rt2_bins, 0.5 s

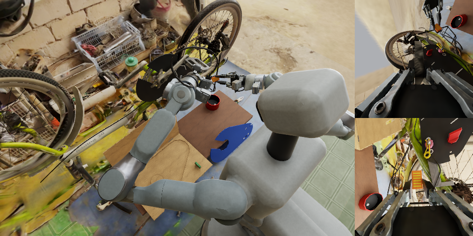R 479 -316 499, 87 40 -30, 39 -14 91, 28. L 466 -140 717, 47 -80 -38, 0 43 -90, 16. Camera -18 423 1436, 41 -36 -84, -67 -74 0

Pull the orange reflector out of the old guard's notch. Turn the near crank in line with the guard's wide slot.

0 115 133 83 139 175 119 255 129 151 165 143 125 132 255
